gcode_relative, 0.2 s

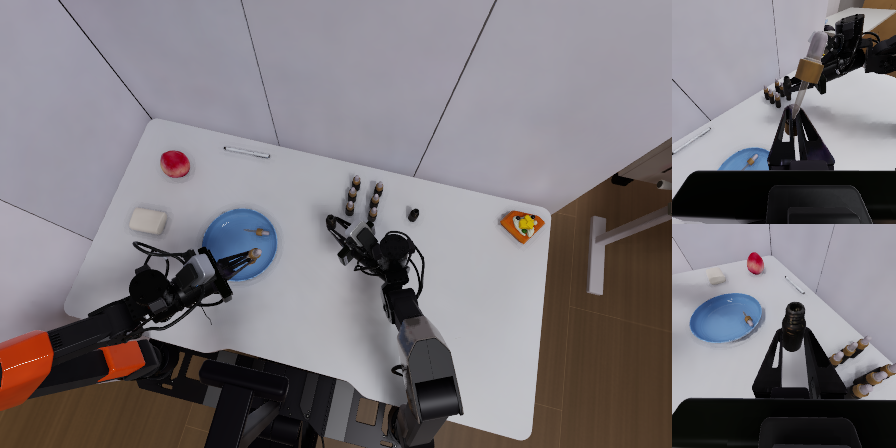R 398 -49 168, 47 85 -23, 87 -49 1, 21. L 262 84 277, 70 -68 -19, -70 -71 -6, 5. Camera 131 -117 1021, 30 7 -95, 23 -97 0

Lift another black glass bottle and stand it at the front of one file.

T1 G91 G1 X-45.3 Y42.0 Z8.1 A0.3 B0.1 C4.3 S0.0
T2 G91 G1 X-24.0 Y6.8 Z24.2 A-7.6 B-4.8 C-1.5 S0.0
